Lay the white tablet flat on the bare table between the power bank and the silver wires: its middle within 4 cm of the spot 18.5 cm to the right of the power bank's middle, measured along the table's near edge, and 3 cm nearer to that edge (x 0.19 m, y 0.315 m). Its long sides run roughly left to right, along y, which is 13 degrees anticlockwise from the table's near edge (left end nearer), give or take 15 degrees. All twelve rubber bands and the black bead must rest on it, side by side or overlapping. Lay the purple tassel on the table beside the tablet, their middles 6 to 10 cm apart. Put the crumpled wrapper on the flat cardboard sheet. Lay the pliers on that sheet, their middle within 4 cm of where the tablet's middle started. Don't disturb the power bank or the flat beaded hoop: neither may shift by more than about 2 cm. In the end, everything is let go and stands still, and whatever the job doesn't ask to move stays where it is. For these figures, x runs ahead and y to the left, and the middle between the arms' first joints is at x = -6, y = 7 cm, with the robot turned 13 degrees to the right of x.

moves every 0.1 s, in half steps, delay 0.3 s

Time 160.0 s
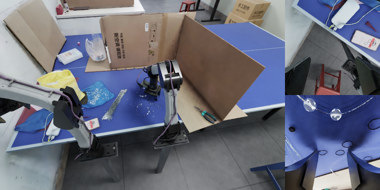C548 R526697423501600501541499591054 L367618333461583539571500571087

R498510491496500501494
R496510491496500501494
R496510491495500503494
R498510491495498503494
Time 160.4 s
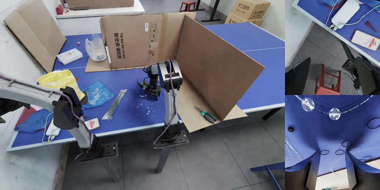C548 R527697423502600501541499591046 L367618333461583539571500571087

R498510491495498503494
R496510491495498503494
R494510490495498503494
R494510490495498503494
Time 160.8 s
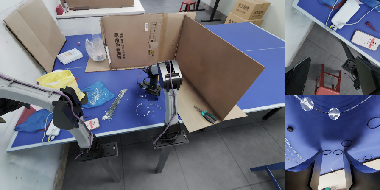C548 R527697423502600500542499591039 L367618333461583539571500571087

R494510490495498503494
R496510491495498503495
R496510491495498503495
R495502495499498504507
